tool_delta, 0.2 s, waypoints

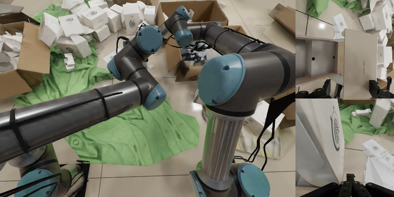R -25 583 629, -67 74 -7, -16 -5 99, 0. L -22 461 537, -10 70 71, -10 -72 69, 74. Camera 751, 1 89 46, 100 -1 0

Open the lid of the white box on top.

R499498502501500500500 L501502503501500500499
